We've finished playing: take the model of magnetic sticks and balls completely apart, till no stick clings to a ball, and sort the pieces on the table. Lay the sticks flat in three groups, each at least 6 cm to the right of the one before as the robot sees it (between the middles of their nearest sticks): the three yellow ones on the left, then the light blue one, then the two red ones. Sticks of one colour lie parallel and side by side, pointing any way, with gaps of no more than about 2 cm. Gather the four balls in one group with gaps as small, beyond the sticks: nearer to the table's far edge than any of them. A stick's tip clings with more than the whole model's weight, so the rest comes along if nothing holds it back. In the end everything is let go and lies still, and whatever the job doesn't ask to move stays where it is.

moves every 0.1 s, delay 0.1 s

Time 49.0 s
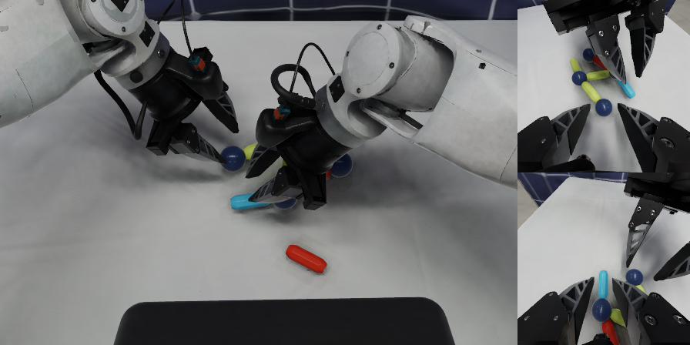C562 R497700351440579488480500598028e588632303 L488700366552583481465500406044e421621311

R502499506500498499505 L500500500499497498500
R503498511500497498505 L500500499499494497500
R502497517501497497500 L498502498499493497500
R501497516501496497500 L499503497498494497500
R500497512501497498500 L499503497498495498500
R500499512501498498500 L498503497499495498500
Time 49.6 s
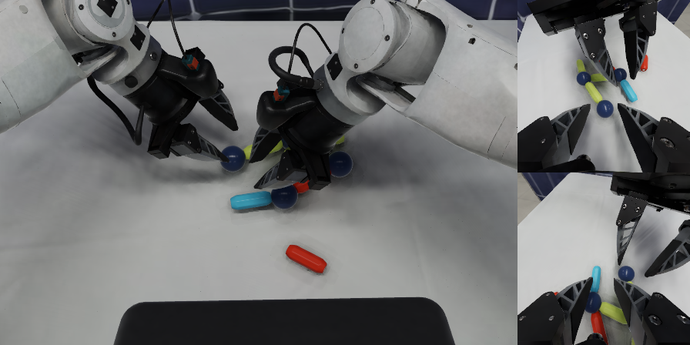C562 R498699356444581485475501597033e583629307 L488700367558580485475500403044e418622309

R501501512501497498500 L499502498499494497500
R501501513501497498500 L498503498499494497500
R501501512501497498500 L499503497499495497500
R501501511501497498500 L499503497499495498500
R501501510501498498500 L499503497499495498500
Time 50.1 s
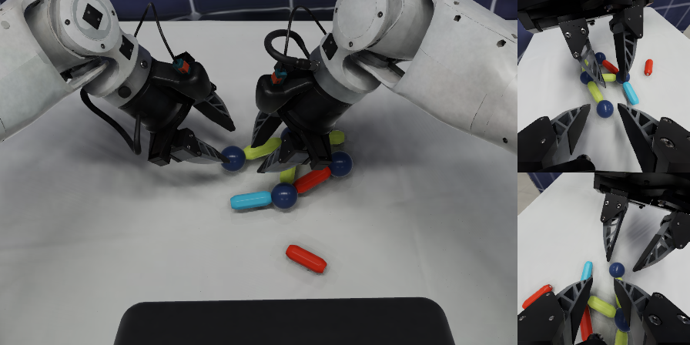C562 R499699362447583483471501596033e579628310 L488701366563577491485501401044e415623306

R500501506 L499502498499497499500
R500502505501499499500 L499502498499498499500
R501503506501498498500 L500502498499497499500
R501503506 L499503498499497499500
R500502506501498499500 L499502498500498499500
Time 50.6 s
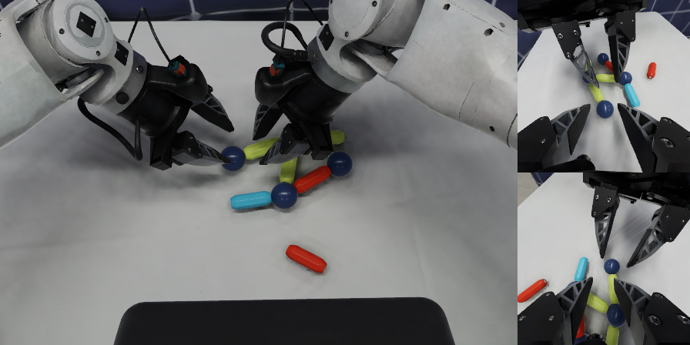C562 R499700364449585483469500595033e575627312 L488701366566575493490500400044e413624304

R501503505 L499502498500498498500
R500503506500499499500 L499502498499497498500
R500503505500498498500 L499503498
R500502505 L499502498500498499500
R500502505 L500502498500497499500
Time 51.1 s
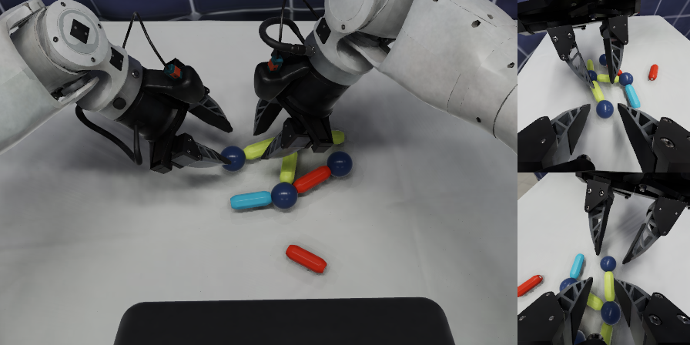C562 R500701367451585482466500594033e571626314 L488701366568573497495501400044e411625302

R501503505501499499500 L499502498
R501503505501498498500 L500502497499498499500
R500502505 L499502498499497499500
R500502506 L498503498
R501502504501498499500 L499502498500498499500
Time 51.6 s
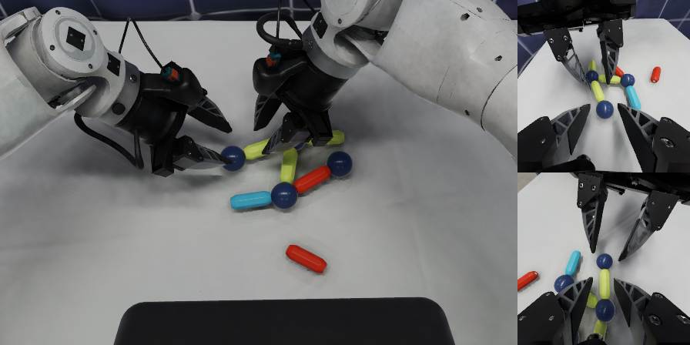C562 R500702369452586482465500594033e569626314 L488701366569572499498500400044e410625301

R501501502 L500501498
L499502497
L499502499
L499502499
hold
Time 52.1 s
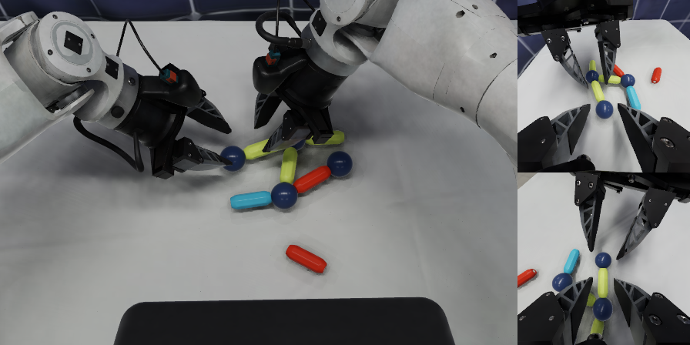C562 R500702370453587482464500593033e567626315 L488701366570572500499500400044e410626301

hold
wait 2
R499506500 L502505500
R498510499500501500500 L504510500
R496512498 L505512499
R497512498 L504511499
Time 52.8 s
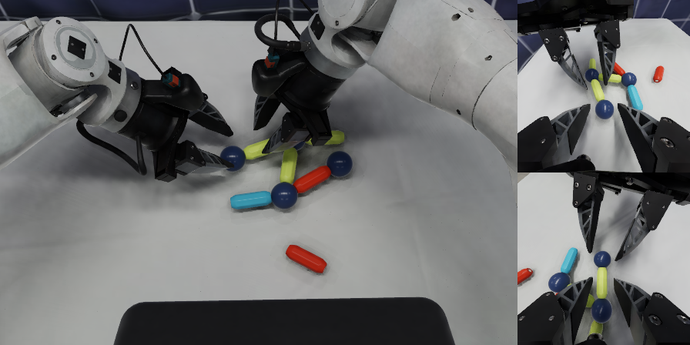C562 R500705370453587482464500593033e566627315 L489705366570572500500500400044e411627301

R497511498 L504510499
R497510498 L504510499
R498509498 L503509499
R498508499 L503508499
R499506499499501500475 L502505500500500500478
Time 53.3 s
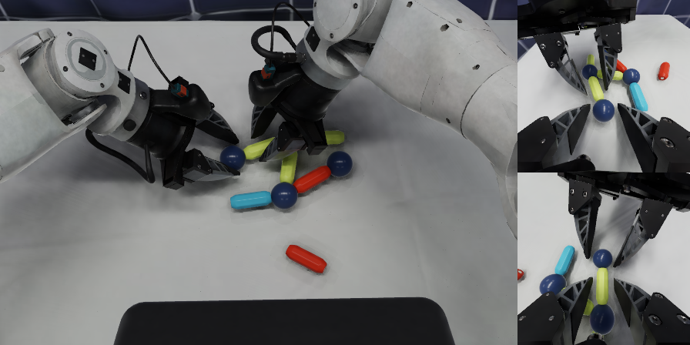C562 R499709369453587482464500593033e564628315 L491708366570572500500500400044e413629301

R499503499499501500475 L501502500500501500478
R499501499500501500486 L500501500500500500487
R499501499500500500490 L500501500500500501489
R499501499500500501490 L500501500500500501489
R499501499500500501490 L500501499500500500489
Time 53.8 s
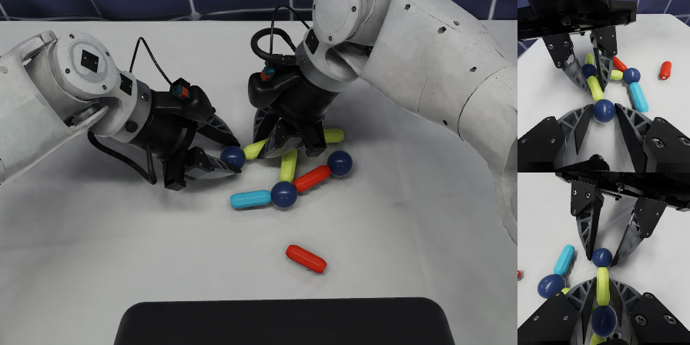C562 R499710370453587483465500594018e564628314 L491709366570572500500500400034e413629301

L498500499
L496500498
L495500497
L495500498
L496498499
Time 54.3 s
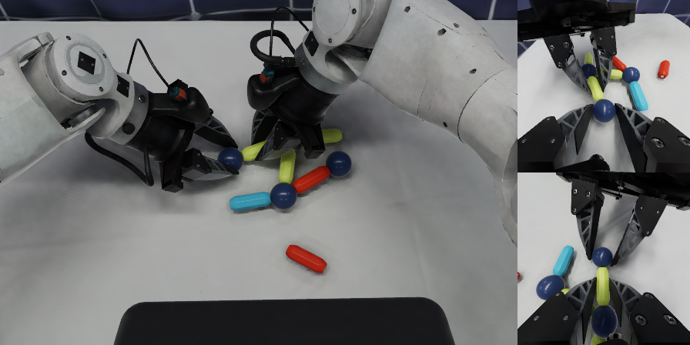C562 R498710369453586482464500593018e564629314 L490709365570572500500501400034e412629301

L496496499
L497495499
L499493500
L499492501
L499492502
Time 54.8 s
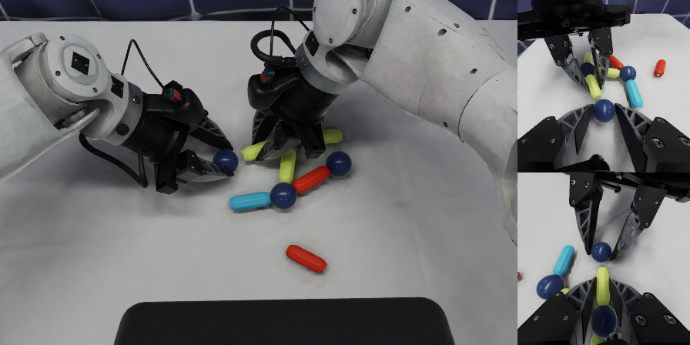C562 R499710369453586482465500594018e564629314 L488707364570572500499500400034e411628300

L499492501
L499492501
L499494501
L500496502
L500497502
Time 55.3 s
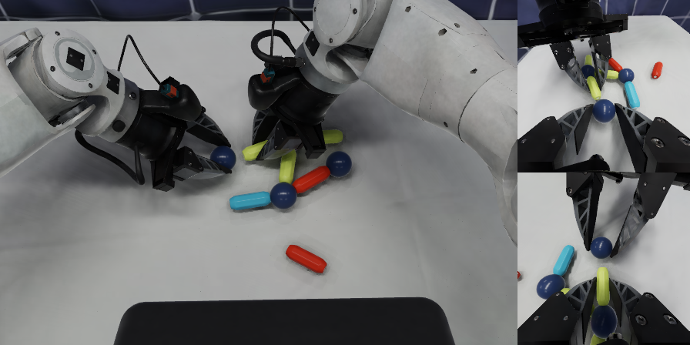C562 R499710369453586482465500594018e564629314 L488706364570572500499500400034e410627300

L500497502
L500497502
L500497502
L500498501
hold
hold
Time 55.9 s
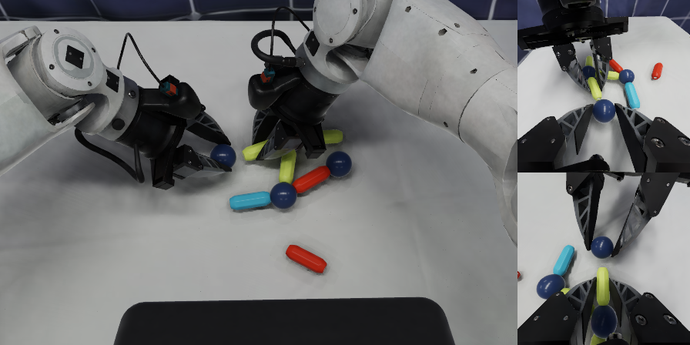C562 R499710369453586482465500594018e564629314 L488705365570572500500500400034e409627300

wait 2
L501495503500498500490
L502490507500495500490
L503487509500494500490
L503487508500494500490
L502491505500496500490
L503495508500496500490
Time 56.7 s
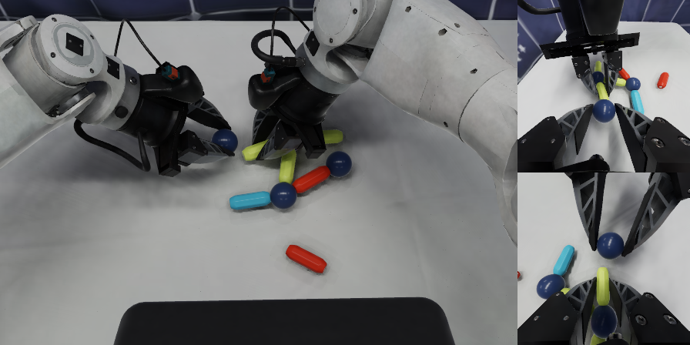C562 R499710369453586482465500594018e564629314 L489700368569572506509500400034e408626299

L504497512500495500490
L505497514501495499490
L505497515501495499490
L504498514500494500490
L505498514500494500490
